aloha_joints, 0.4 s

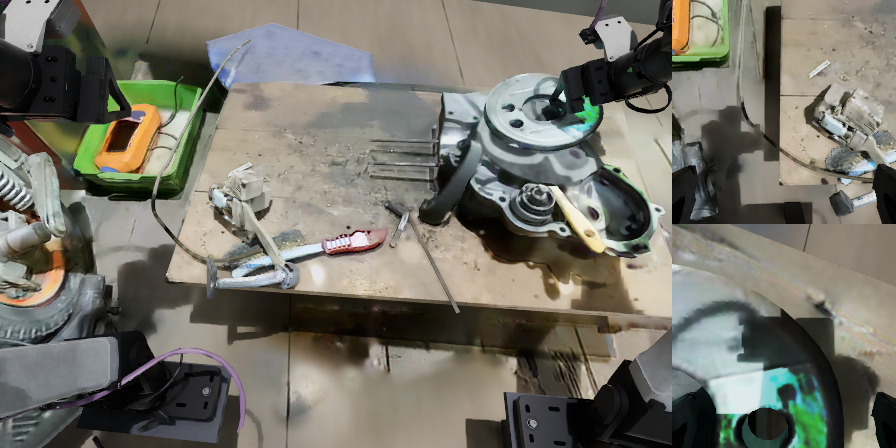R joints -8 118 97 -41 -13 -24, 509 -340 129, 49 17 -86, 34 -94 1, 90. L joints 12 74 90 -79 7 10, 276 350 296, 46 -3 -89, 0 -100 3, 90. Camera -31 10 618, 47 8 -88, 9 -99 -4
[0.214, 1.299, 1.565, -1.373, 0.124, 0.182, 1.00, -0.139, 2.063, 1.700, -0.713, -0.234, -0.426, 1.00]

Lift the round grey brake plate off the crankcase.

[0.214, 1.299, 1.565, -1.373, 0.124, 0.182, 1.00, -0.137, 2.063, 1.671, -0.705, -0.231, -0.408, 0.54]
